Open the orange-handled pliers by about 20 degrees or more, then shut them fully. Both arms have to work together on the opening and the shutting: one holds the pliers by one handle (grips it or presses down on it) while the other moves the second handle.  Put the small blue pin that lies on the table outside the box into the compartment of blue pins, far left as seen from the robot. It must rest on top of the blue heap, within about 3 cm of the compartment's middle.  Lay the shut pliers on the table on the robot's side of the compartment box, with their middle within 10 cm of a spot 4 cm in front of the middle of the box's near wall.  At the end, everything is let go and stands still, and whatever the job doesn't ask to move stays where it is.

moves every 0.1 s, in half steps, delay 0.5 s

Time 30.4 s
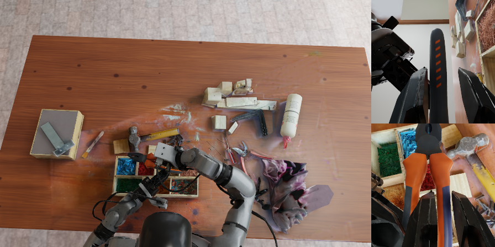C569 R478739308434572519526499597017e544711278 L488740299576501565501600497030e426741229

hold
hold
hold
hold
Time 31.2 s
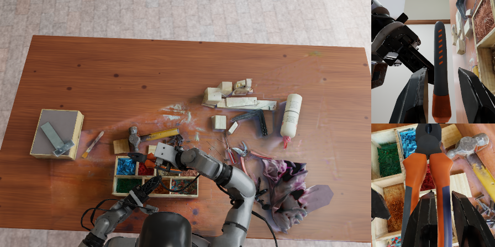C569 R478739308434572519526499597017e544711278 L481739293576500564501600498030e421735222

L396484492500512498500
R499502488 L368476493502514498530
R501504476498498498490 L356468493504514496530
R498508449498494498490 L356468493504514496517
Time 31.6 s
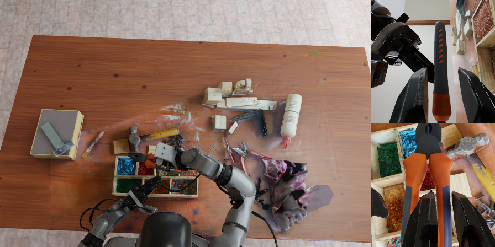C569 R478739308434572519526499597017e544711278 L480739293577500564501600498030e420733222

R496506433500492498490 L362474492502512500500
R496512411500490496490 L382484492500510500500
R496510399501488494490 L396492492496506502500
R497512391501488494490e499520494 L425502491494502503500
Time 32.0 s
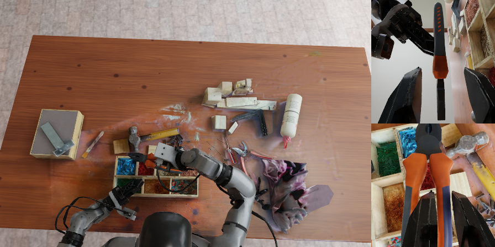C569 R479740307434573519527499596017e545712278 L463738290583502556500600496050e414721223

R499514389499486494490e513498495 L443510491491500505500
R503530390497488494490 L468508496496500504500
R494542382493486495490 L482506502e499480512
R495558401495492495490e515494496 L490506501e499482506
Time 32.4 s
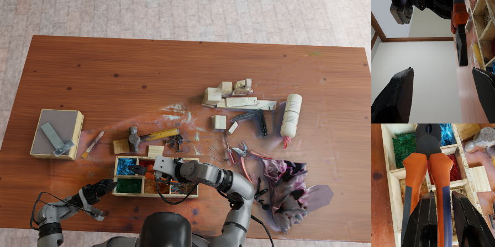C569 R478742296435574516523499597017e545716276 L442733289588497548503600501060e411715230

R499570419495494495490e507520489 L492500503
R497576439494496499490 L491498505
R500576464 L493498505
R500562482 L494500503
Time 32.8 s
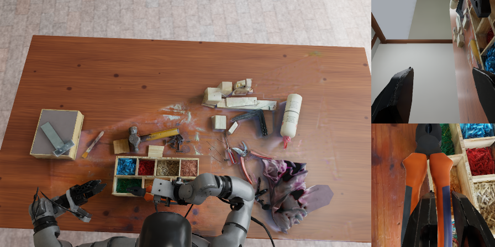C569 R478745278437576513517497599017e546719275 L435733287589499546502600498060e411713235

R498550482 L496502502
R498540486
R499536488
R499532490
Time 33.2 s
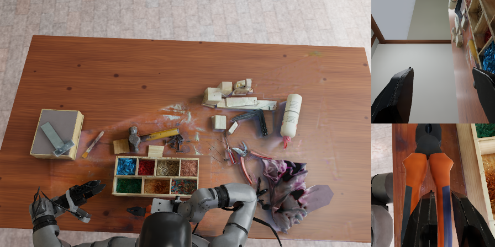C569 R478756266438578508514501599017e547722273 L434733287589499546502600498060e411711236

R499530490
R499522490
R497512490
R497504490
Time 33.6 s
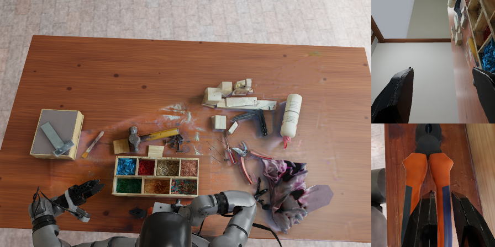C569 R478763264438578510515499599017e548728269 L433733288588500547501600497060e411711236

R499502488
R499502488
R498502486
R499502488
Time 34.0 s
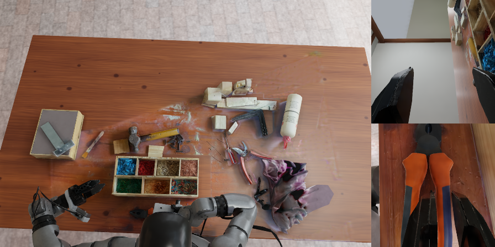C569 R478768264438578511515498599017e549731266 L433733288588500547501600497060e411711236

R499500492
R498500496
hold
hold
R500500500500500500514
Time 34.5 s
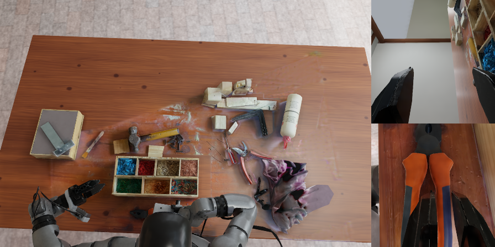C569 R478769264438578510514499599017e549731266 L433733288588500547501600498060e411711236

hold
hold
R504504500500500498492
R504504500500500498491
R504504500500500498494
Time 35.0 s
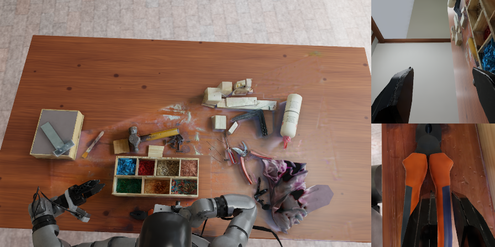C569 R478769263438578509514499599017e549731266 L433734288588500547501600497060e411711236

R504502500
hold
hold
R500486500
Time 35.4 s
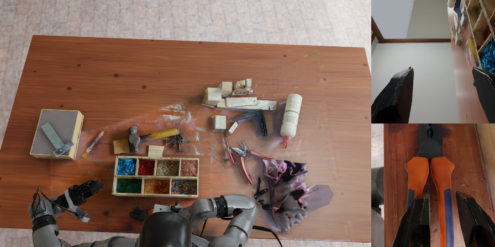C569 R477768263437577509514499599024e549731266 L433734288588500547501600497060e411711236

R500470500
R502454500
R502446500
R520446502498496504500
R539448509498496504500
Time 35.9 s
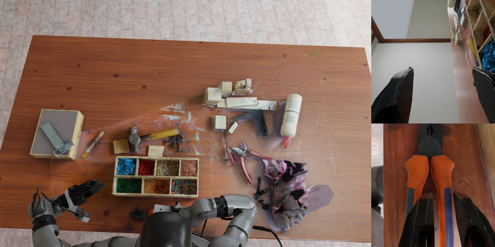C569 R477768263437577509513499599021e549731266 L433734288588500547501600497060e411711236

R563444515497494508500
R569436516499490512500
R568440520501490512529
R554444522505490513529
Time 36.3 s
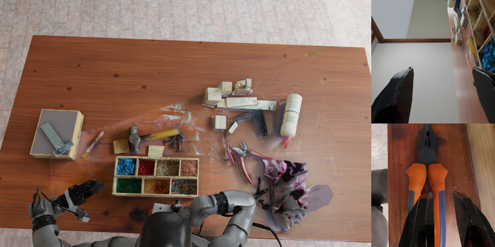C569 R478761264437577510513498599021e549727269 L433734288588500547501600497060e411711236

R532456518505492511518e538474450
R522466517507496509500e522484464
R509478513505498505500
R506488515
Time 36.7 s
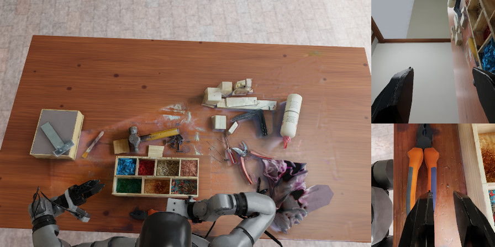C569 R490753266436576505511502599026e561718264 L433734288588500547501600497060e411711236

R499494510
R501498508
R501498508
R501498508
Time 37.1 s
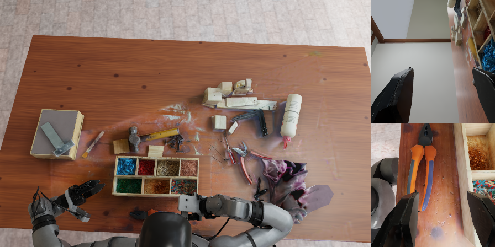C569 R497747267432573503507503600049e569713255 L433734288588500547501600497060e411711236

R501498506
R502500504
hold
hold
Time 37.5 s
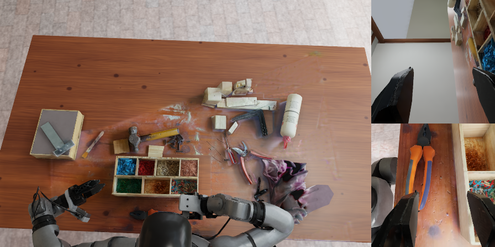C569 R497746268431573503506501600049e570712254 L433734288588500547501600497060e411711236

hold
hold
hold
hold
hold
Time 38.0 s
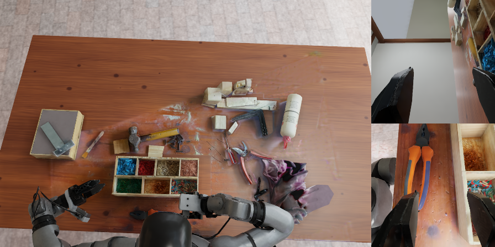C569 R497746268431573504506501600049e570712254 L433734288588500547501600497060e411711236

hold
hold
hold
hold
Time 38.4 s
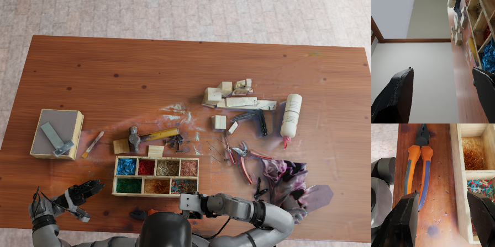C569 R497746268431573504507501600049e570712254 L433734288588500547501600497060e411711236

hold
hold
hold
hold
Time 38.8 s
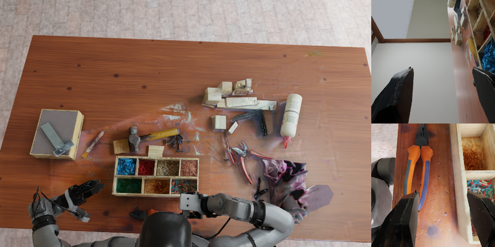C569 R497746268431573504507501600049e570712254 L433734288588500547501600497060e411711236

done
